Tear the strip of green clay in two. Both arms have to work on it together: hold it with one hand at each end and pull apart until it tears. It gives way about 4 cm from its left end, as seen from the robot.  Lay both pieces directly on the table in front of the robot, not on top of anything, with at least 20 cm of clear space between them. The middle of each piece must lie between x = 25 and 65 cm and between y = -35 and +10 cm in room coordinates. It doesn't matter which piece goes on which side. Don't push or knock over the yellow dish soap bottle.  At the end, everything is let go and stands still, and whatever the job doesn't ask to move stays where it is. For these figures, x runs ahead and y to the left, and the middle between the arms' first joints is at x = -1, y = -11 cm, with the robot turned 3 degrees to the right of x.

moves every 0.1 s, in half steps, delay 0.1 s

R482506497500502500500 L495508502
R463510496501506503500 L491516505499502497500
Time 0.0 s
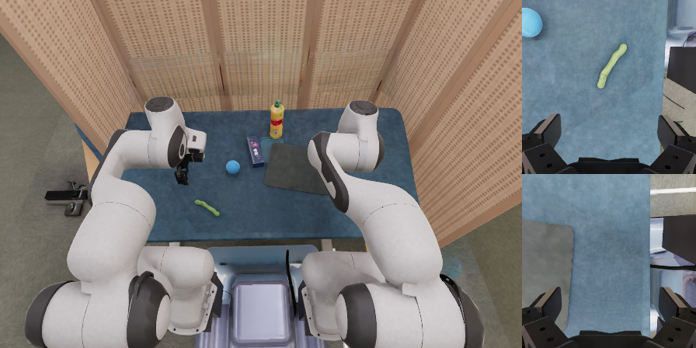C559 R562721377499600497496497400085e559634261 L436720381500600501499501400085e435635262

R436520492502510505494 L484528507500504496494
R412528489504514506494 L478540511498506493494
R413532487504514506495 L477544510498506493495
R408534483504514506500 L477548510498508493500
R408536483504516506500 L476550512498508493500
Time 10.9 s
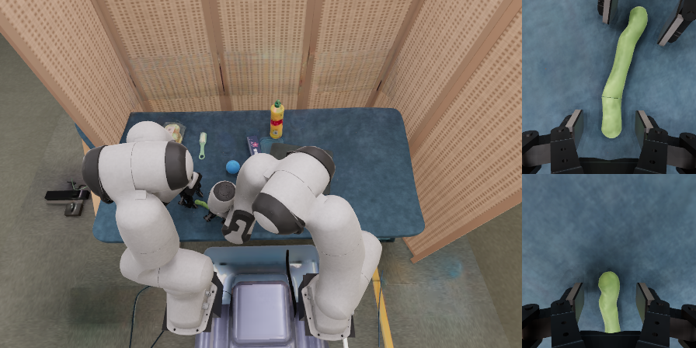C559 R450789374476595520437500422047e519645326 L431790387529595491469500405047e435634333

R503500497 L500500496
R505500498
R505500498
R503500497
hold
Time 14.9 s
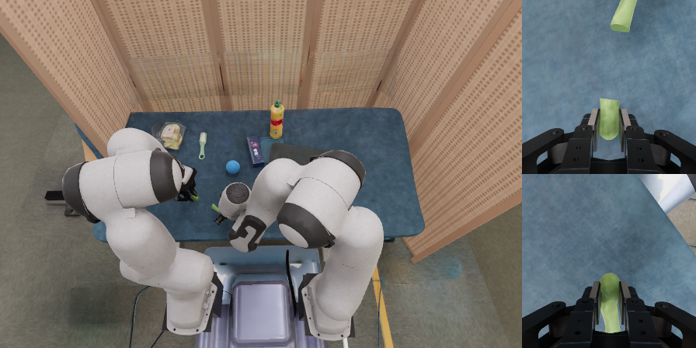C559 R463779366477595519435500424016e531634316 L428780387529595492468502405017e432630321

R496496500 L501494509
R496496500 L501496509
R496498500 L500498506
hold
hold
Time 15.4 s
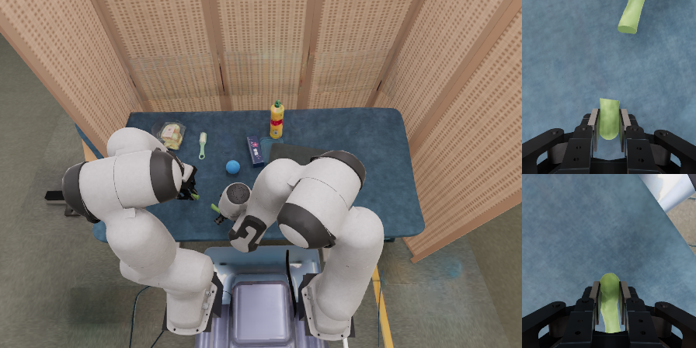C559 R462778366476595520436500423016e531634315 L428779389529595491469500405017e432630321

hold
hold
hold
hold
hold
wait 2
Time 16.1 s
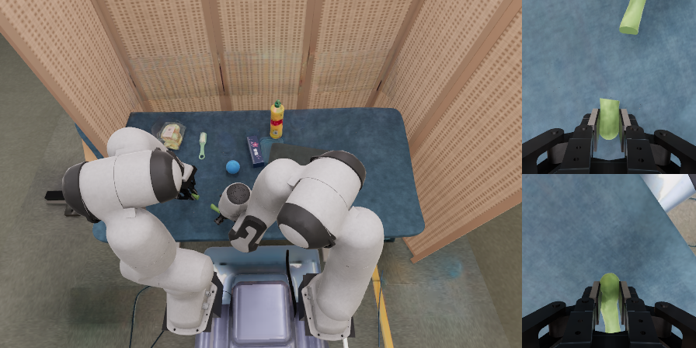C559 R462778366476595520437500422016e531634315 L428779388529595491469500405017e432630322

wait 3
R518500503 L507498503
R537500504 L514498501
R565498509 L526498500
R588496511 L539498498
R586492511 L542496497
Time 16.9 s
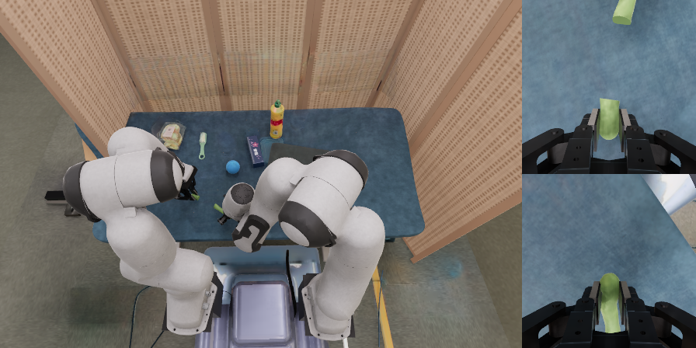C559 R469779367477595520436500423016e534634316 L429779388529595490469500405017e432630322

R591490510 L547496495
R591488508 L548496493
R596488508 L550494492
R574488508 L542494491
R576490509 L544494492
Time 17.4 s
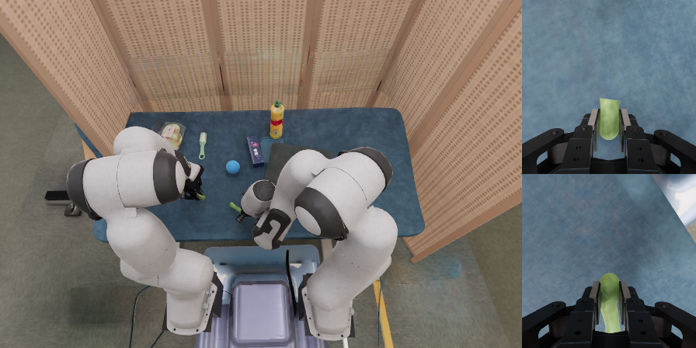C559 R486779369476595519438500422016e543632318 L435780388529595488467498406017e434630322

R577490507 L545492490505496498490
R585490508 L551492490505496498490
R568490508 L544492492505496498490
R573492512500506500490 L544496492507496498490
R575492512 L545500490507494498490
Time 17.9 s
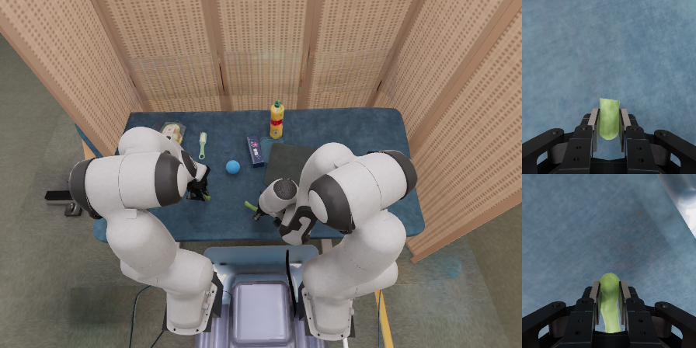C559 R500778370476595519438500421016e552630319 L441780388529595487466497406017e435630322

R585492514 L548504489506494500490
R566492513 L541502488504494500490
R569496515e544500502 L536510491504496500490
R575498517e549502507 L531518493504496500490
R585500519e556504509 L526528493506496500490
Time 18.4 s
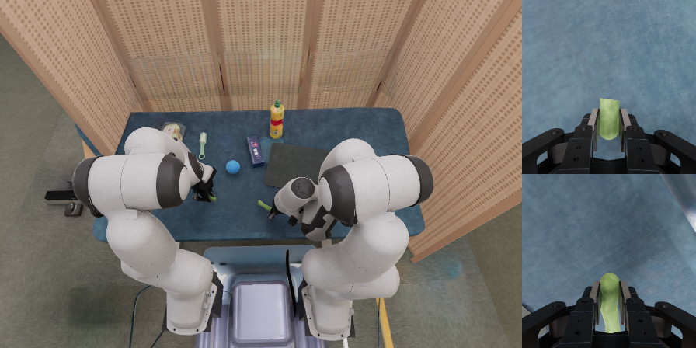C559 R513779371476595519438500422016e558630320 L447780387529595488467498405017e436630322

R573500516e554504511 L522528494504496500490
R571512517e557508520 L516532493
R557522514 L509532495
R544528513 L507530498
R532528511 L506528500506500500490
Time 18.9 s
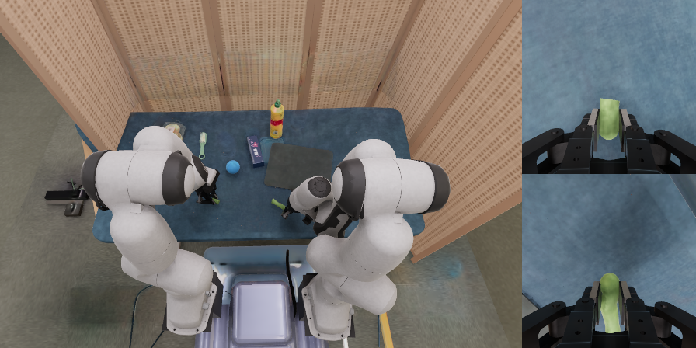C559 R527780374477595520436501423016e564630321 L449785385530595488469497405017e438631326

R522526504 L507522503506502500490
R511526500 L507518505506502500490
R505526504 L506514507
R500526504 L505512509
R499528504 L505512509
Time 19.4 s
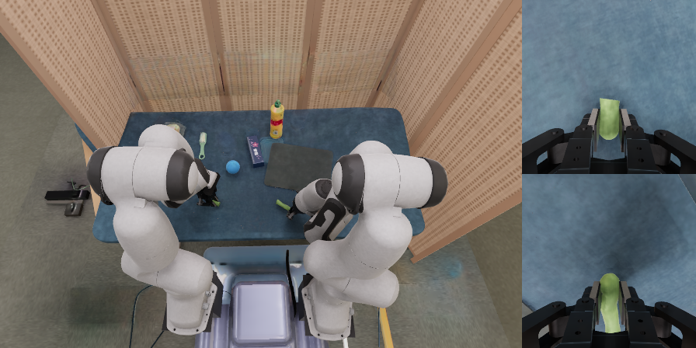C559 R530784374477595520436501423016e564632324 L449788385530595488469498405017e439632328

R500528504 L505514509
R500530504 L506514507
R500526506 L506512507
R500522506 L506510507
R500516506 L505508509
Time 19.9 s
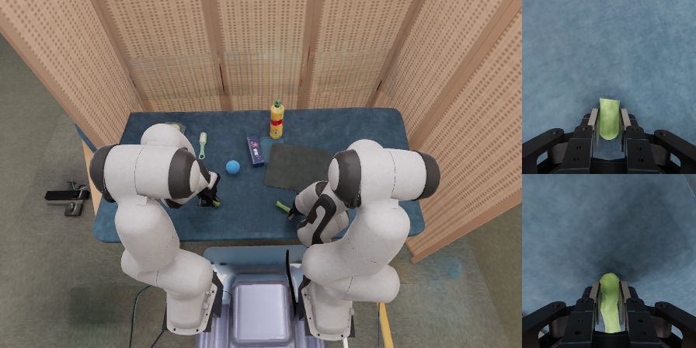C559 R531787374477595520437501423016e563633328 L449789385530595488469498405017e440633330

R499512508 L505506509
R501510509 L503504508
R500508511 L504504506
R499508508 L505504504
R497506507 L504502501
